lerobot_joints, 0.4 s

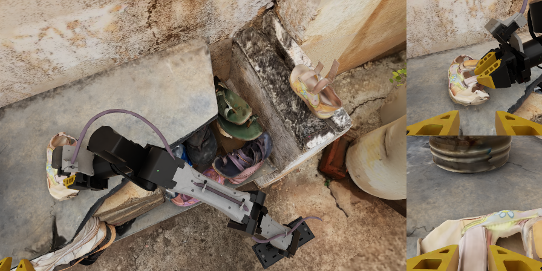R joints 39 129 148 -40 -29 -10, 419 209 54, 33 90 -30, 94 -35 -2, 20. L joints 54 88 118 -96 84 66, 270 317 140, 83 -55 -11, -55 -84 -2, 25. Camera 147 -12 650, 32 -16 -93, -48 -87 -2
{"right_j1.pos": 38.6, "right_j2.pos": 128.6, "right_j3.pos": 148.1, "right_j4.pos": -40.0, "right_j5.pos": -29.3, "right_j6.pos": -9.7, "right_grip.pos": 21, "left_j1.pos": 53.8, "left_j2.pos": 87.6, "left_j3.pos": 118.0, "left_j4.pos": -95.8, "left_j5.pos": 83.6, "left_j6.pos": 66.2, "left_grip.pos": 27}

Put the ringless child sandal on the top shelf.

{"right_j1.pos": 38.6, "right_j2.pos": 129.0, "right_j3.pos": 149.0, "right_j4.pos": -40.6, "right_j5.pos": -29.3, "right_j6.pos": -9.8, "right_grip.pos": 34, "left_j1.pos": 53.8, "left_j2.pos": 87.6, "left_j3.pos": 118.0, "left_j4.pos": -95.8, "left_j5.pos": 83.6, "left_j6.pos": 66.2, "left_grip.pos": 26}
